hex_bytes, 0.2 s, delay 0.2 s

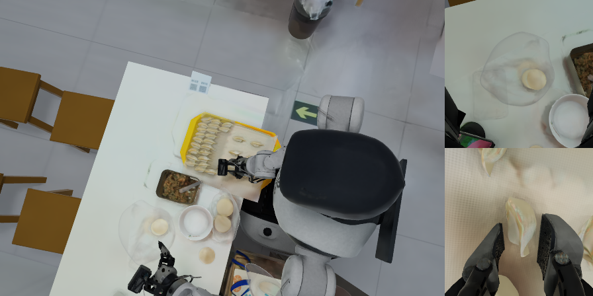R 53 1336 123, -51 86 3, 6 0 100, 32. L -233 1014 -207, -71 56 43, 51 -1 86, 120. Camera 1365, 1 99 16, 100 -1 0

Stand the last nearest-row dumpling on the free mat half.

8298067B9800800800B71800800800800800800000
